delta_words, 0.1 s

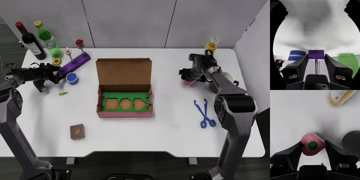R 287 815 482, 4 97 24, 98 1 -19, 65. L -385 830 527, 53 67 52, -69 -1 72, 54. Camera 853, 0 89 45, 100 0 0

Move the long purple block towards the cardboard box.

R right 1 up 11 away 2 tipaway 1 close 4 L right 0 open 1
